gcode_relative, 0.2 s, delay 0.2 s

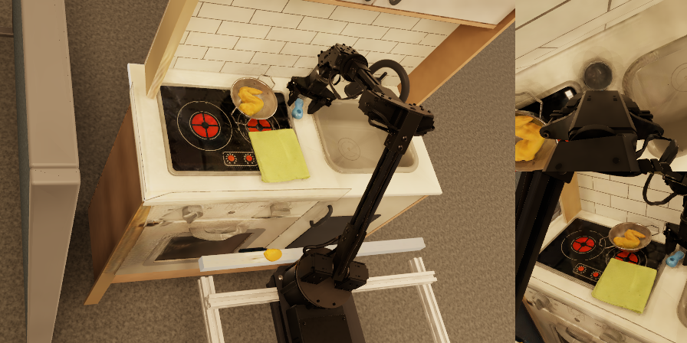R 389 -102 20, 0 0 -100, -40 -92 0, 40. Camera -208 498 864, 41 -44 -80, -19 -90 40

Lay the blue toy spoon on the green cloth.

G91 G1 X1.3 Y-0.4 Z0.2 A0.0 B0.0 C0.1 S22.6
